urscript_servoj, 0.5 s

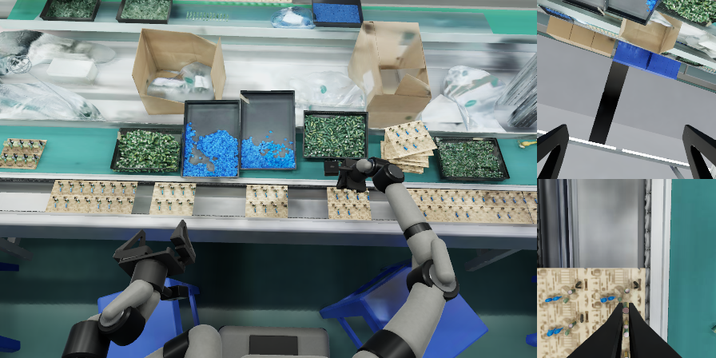R joints -62 38 -49 -68 5 12 -78, 565 -190 36, 0 36 -93, 100 1 0, 5. L joints 32 75 126 -135 21 -46 -84, 277 255 380, 93 3 -37, -15 94 -30, 89. Camera 42 46 1064, 47 0 -88, 3 -100 2
servoj([-1.0767, 0.6641, -0.8635, -1.1881, 0.0834, 0.2159, -1.3640]) # right
rq_move(242) # right
servoj([0.5524, 1.3090, 2.2054, -2.3579, 0.3647, -0.8047, -1.4714]) # left
rq_move(2) # left

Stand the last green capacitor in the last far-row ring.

servoj([-1.0601, 0.6628, -0.8648, -1.1805, 0.0758, 0.2041, -1.3483]) # right
rq_move(255) # right
